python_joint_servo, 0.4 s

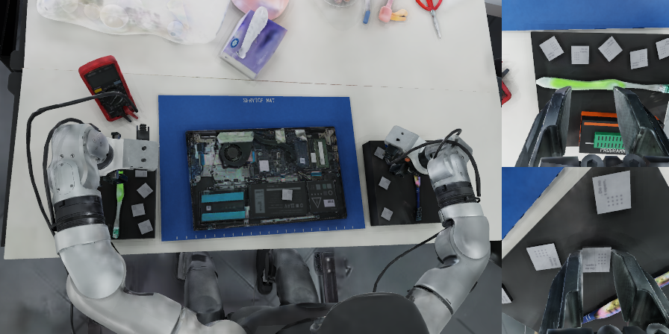R joints -80 -63 78 42 23 35 71, 319 -303 56, 3 7 -100, 77 -64 -2, 21. L joints -85 78 -84 42 -29 -15 -86, 295 289 125, -2 -25 -97, -100 0 2, 34. Camera 150 200 858, 20 -20 -96, -3 -98 19
right.servo_j([-1.389, -1.091, 1.361, 0.728, 0.398, 0.618, 1.238])
right.gripper.move(0.021)
left.servo_j([-1.490, 1.368, -1.472, 0.734, -0.502, -0.254, -1.503])
left.gripper.move(0.034)

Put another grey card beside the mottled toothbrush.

right.servo_j([-1.385, -1.081, 1.352, 0.750, 0.397, 0.602, 1.226])
right.gripper.move(0.036)
left.gripper.move(0.035)
